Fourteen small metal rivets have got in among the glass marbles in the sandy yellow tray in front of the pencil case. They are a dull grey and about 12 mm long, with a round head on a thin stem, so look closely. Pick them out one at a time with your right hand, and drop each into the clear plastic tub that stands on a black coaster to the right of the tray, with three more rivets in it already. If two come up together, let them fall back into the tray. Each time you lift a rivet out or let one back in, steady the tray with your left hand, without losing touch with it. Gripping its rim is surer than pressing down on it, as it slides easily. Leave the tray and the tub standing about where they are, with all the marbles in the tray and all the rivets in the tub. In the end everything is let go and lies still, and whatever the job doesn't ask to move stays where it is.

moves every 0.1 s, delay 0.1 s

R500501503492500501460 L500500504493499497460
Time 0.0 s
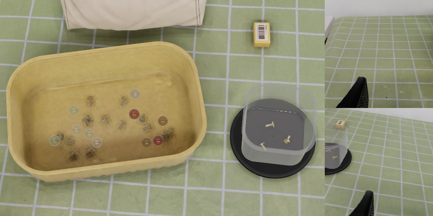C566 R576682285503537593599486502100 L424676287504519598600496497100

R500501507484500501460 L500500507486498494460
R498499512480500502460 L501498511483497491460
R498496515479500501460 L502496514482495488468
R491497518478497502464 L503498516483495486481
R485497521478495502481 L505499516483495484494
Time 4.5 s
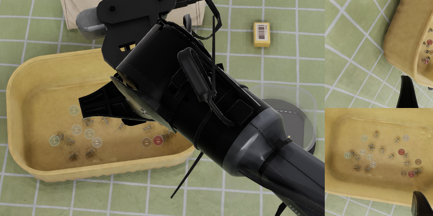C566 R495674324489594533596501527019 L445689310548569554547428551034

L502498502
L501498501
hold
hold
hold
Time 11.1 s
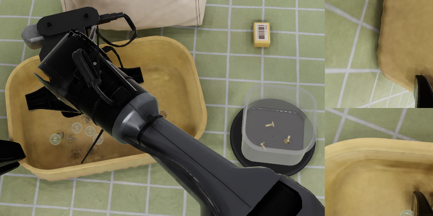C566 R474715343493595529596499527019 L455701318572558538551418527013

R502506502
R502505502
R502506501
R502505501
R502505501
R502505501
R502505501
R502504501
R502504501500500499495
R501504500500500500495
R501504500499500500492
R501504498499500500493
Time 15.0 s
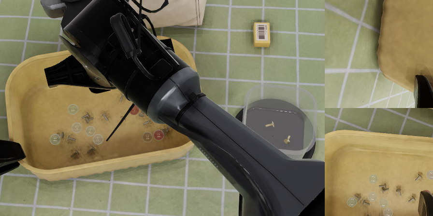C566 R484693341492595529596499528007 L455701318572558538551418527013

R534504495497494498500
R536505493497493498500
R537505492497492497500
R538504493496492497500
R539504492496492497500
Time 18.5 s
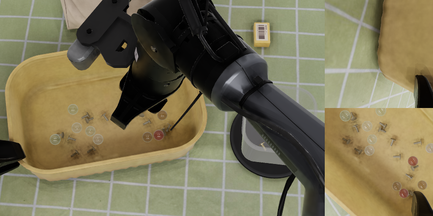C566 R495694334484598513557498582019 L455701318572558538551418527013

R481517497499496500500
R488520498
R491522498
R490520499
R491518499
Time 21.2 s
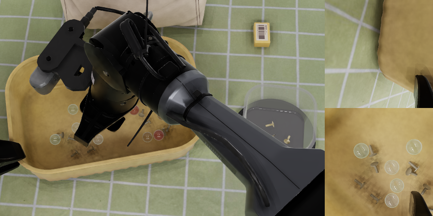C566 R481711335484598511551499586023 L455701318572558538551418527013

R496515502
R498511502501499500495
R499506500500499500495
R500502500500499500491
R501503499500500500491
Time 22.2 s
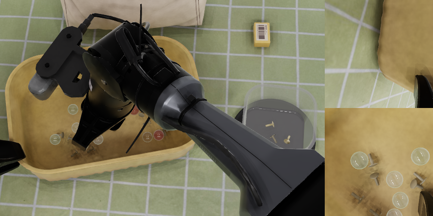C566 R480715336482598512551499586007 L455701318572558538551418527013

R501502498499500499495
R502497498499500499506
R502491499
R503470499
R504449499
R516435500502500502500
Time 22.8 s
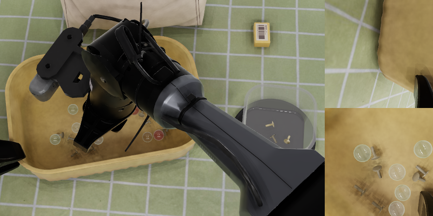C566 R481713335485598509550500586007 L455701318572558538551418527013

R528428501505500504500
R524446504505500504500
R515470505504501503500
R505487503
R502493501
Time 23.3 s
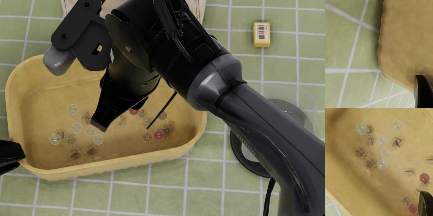C566 R488695334483598511551499586007 L455701318572558538551418527013

R500491503
R499490504502500502500
R499490504502500502500
R499491504
R499493503
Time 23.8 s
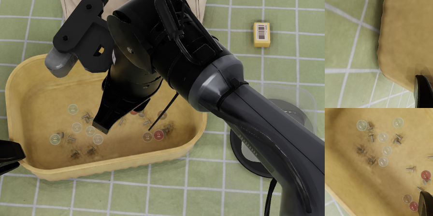C566 R488695333483598511551499586007 L455701318572558538551418527013

R499495502
R500498501
hold
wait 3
R515501499499505499500
R530501497498509498500
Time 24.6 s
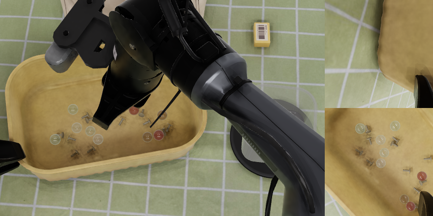C566 R489693334482598512551499586007 L455701318572558538551418527013

R535503497498511498500
R539505498498513498500
R542506498498514497500
R545506497497515496500
R547506497498516496500
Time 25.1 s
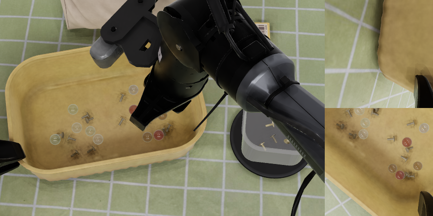C566 R503692332486598511563500578007 L455701318572558538551418527013

R548506497498516496500
R547506497498515496500
R547507497497515496500
R547507496497515496500
R547508496497515496500
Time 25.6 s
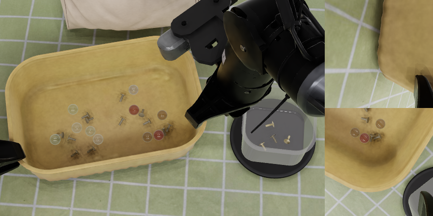C566 R521693330492599510578500563007 L455701318572558538551418527013

R540519496498514496500
R532530497498513496500
R520534498498508497500
R511532499499504498500
R505525499499501498514
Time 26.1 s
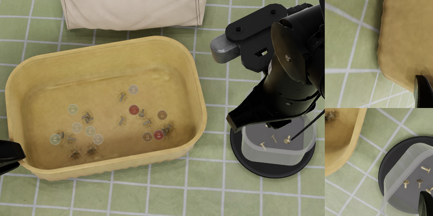C566 R533698329496600508587499549007 L455701318572558538551418527013

R504520498499501498506
R504511498499501498506
R504504497
R497489497498503498500
R490474497498506499500
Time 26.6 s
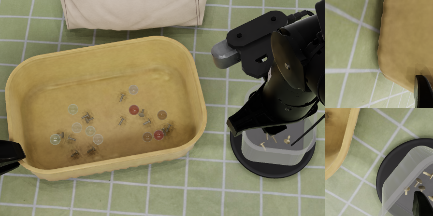C566 R534702330496599509587499549017 L455701318572558538551418527013

R477475498497513500500
R466485497497518501500
R473496496497515500500
R471505496496516500500
R468507497495518501500
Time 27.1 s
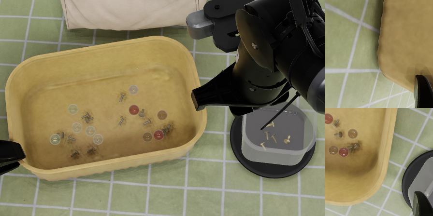C566 R523693331494599510595502532017 L455701318572558538551418527013

R475507497496516500500
R471506496496517501500
R466506497496519501500
R473506497496515501500
R470506496496517502500
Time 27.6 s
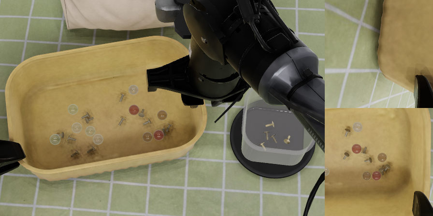C566 R512693333493599510599506512017 L455701318572558538551418527013

R466506496497518503500
R473506497497516502500
R471510496497516503500
R470513496497516503500
R475514497497515502500
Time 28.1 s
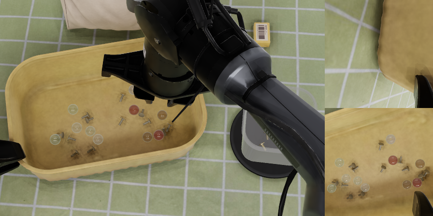C566 R497693334489599511599512488017 L455701318572558538551418527013

R483519496497510500500
R488522496496505498500
R492524496496502497500
R494522496497501497500
R495519496497501497500
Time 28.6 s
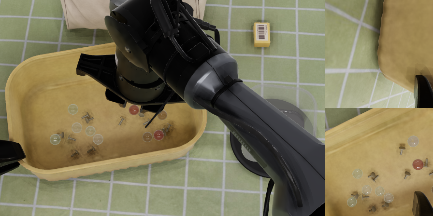C566 R490699334488599510597514478017 L455701318572558538551418527013

R496516496497501497500
R497515496497500497500
R497515496498500497500
R497515496497500497500
R497514495498500497500
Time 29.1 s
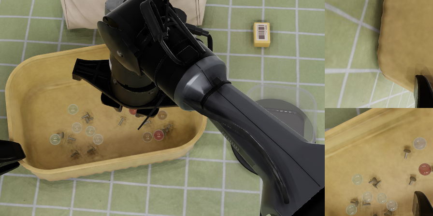C566 R489703335489599509597513477017 L455701318572558538551418527013

R499511495498501497500
R500508495498501497500
R501507496498501497500
R501507496498500497500
R502507496498500497500
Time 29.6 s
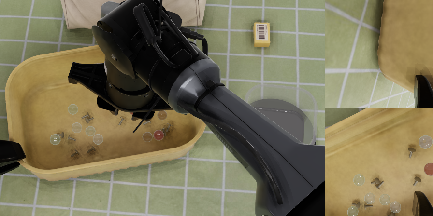C566 R488705334490599509597512477017 L455701318572558538551418527013

R502506497
R502503499
R501502499
hold
hold
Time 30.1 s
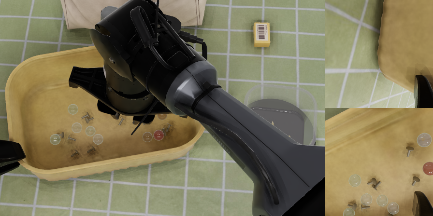C566 R488706334491599507597510477017 L455701318572558538551418527013

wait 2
R497503501504501495500
R494506502508501491500
R493507502511502489500
R494506501511502490500
R497510502507502493500
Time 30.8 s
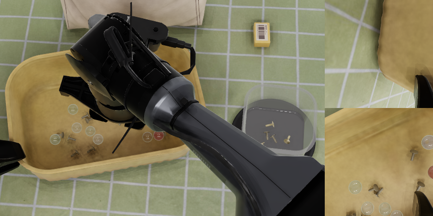C566 R486709334501599516597503477017 L455701318572558538551418527013

R499514503503501496500
R501517504
R500517504
R499511504501500501495
R499506504501500501495
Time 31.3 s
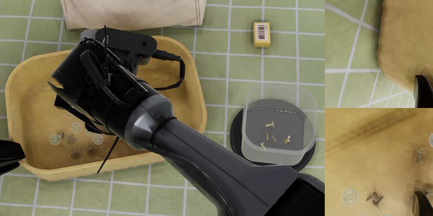C566 R486714333507598518597497476016 L455701318572558538551418527013

R499503503501500501493
R500503503501500501494
R500503503501500501495
R500503503500500501495
R500503502500500501495
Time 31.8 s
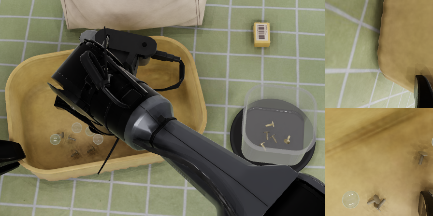C566 R486715333507598519597498476007 L455701318572558538551418527013

R500503502500500501495
R501497501500500500506
R501491500
R503471500502500502500
R505450499504500504500
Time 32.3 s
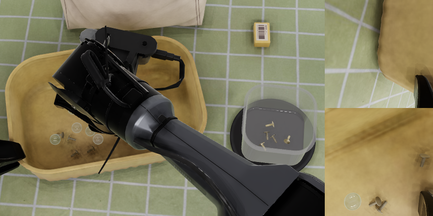C566 R486715334506598520597499476007 L455701318572558538551418527013

R518436498504500504500
R531432497503500503500
R527455498
R516476498
R506491497
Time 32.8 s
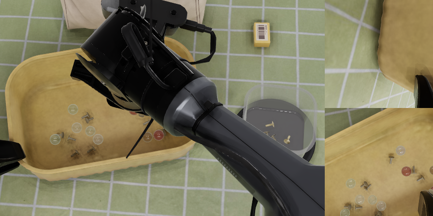C566 R493695335501597525597505475007 L455701318572558538551418527013

R502496495
R501494496
R501494496
R500494497
R499495498
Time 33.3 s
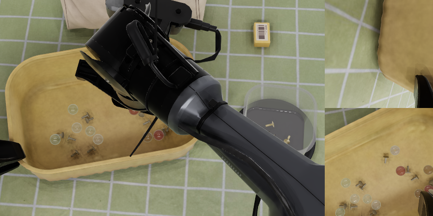C566 R494694334502597524597504476007 L455701318572558538551418527013

R498496499
R498497499
R498498499
R499498499
R499499500
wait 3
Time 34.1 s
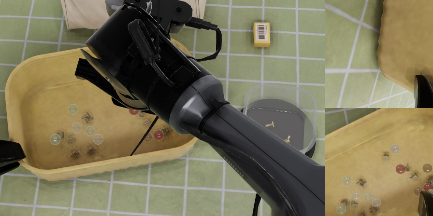C566 R494693334502597524597504476007 L455701318572558538551418527013

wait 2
R515501499498496499500
R530502497497493499500
R531502498497492499500
R535503502497492500500
R537503503498490500500
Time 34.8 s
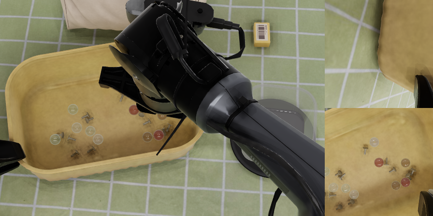C566 R501693331503598520598501481007 L455701318572558538551418527013

R537504502497490501500
R539504502497489501500
R540504501497489501500
R538504501498489500500
R539506501498489500500
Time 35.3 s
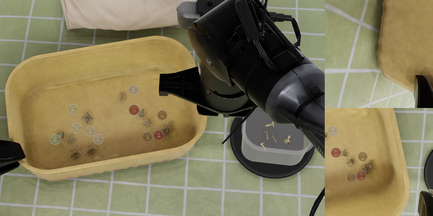C566 R518693330500599513600500496007 L455701318572558538551418527013

R540508501497489500500
R536509501498490501500
R527518502498491501500
R518527503499492501500
R509530503500495501500
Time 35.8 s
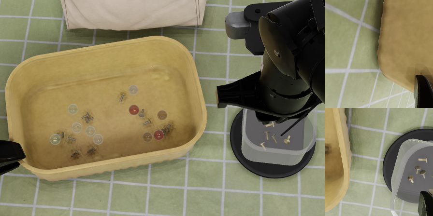C566 R533696328499600507599500511007 L455701318572558538551418527013

R504529503
R502524503500500501514
R501518503501500501508
R501509503501500501508
R502502503
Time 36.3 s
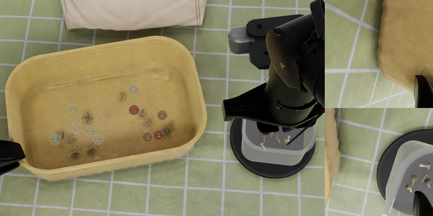C566 R534703328498600507599501515016 L455701318572558538551418527013

R496487503500498500500
R490473503500496500500
R476474503500490500500
R464483502501485500500
R468494501501486500500
